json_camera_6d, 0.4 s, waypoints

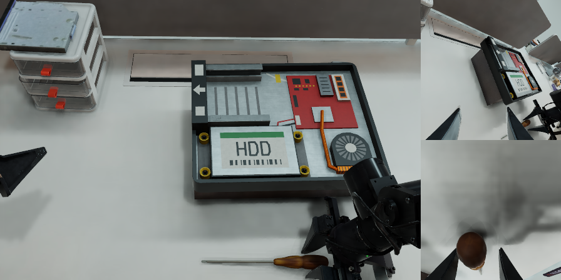R 165 207 689, -43 53 73, 0 81 -58, 38. L -250 23 573, 64 -41 65, 66 -14 -74, 44. Camera 701, 2 -57 -82
{"right": {"position": [0.165, 0.207, 0.689], "rotation": [0.902, 0.250, 0.353, 0.002, 0.813, -0.582], "gripper": 0.038}, "left": {"position": [-0.250, 0.023, 0.573], "rotation": [-0.392, -0.901, -0.185, 0.662, -0.137, -0.737], "gripper": 0.044}}

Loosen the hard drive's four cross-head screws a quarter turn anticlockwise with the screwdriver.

{"right": {"position": [0.170, 0.195, 0.673], "rotation": [0.903, 0.247, 0.350, 0.003, 0.813, -0.582], "gripper": 0.040}, "left": {"position": [-0.250, 0.023, 0.573], "rotation": [-0.392, -0.901, -0.185, 0.662, -0.136, -0.737], "gripper": 0.044}}
